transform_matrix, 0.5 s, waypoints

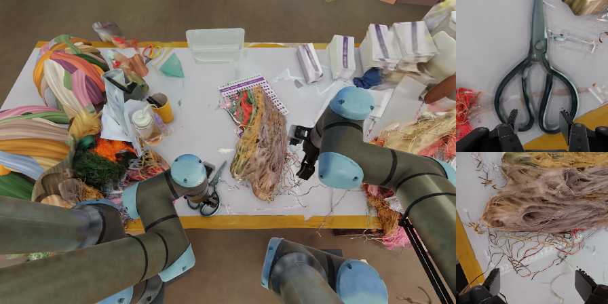R 338 -241 172, 0 0 -100, 94 -35 0, 87. L 243 101 56, 0 0 -100, -44 -90 0, 53. Camera 78 7 813, 42 0 -91, 0 -100 0
right matrix: 0.352 0.936 0.004 0.338 0.936 -0.352 0.000 -0.241 0.001 0.004 -1.000 0.172; gripper: 0.087
left matrix: 0.899 -0.438 -0.004 0.243 -0.438 -0.899 0.000 0.101 -0.003 0.002 -1.000 0.056; gripper: 0.053

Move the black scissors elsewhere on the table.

left matrix: 0.901 -0.434 -0.005 0.242 -0.434 -0.901 0.000 0.102 -0.005 0.002 -1.000 0.025; gripper: 0.054
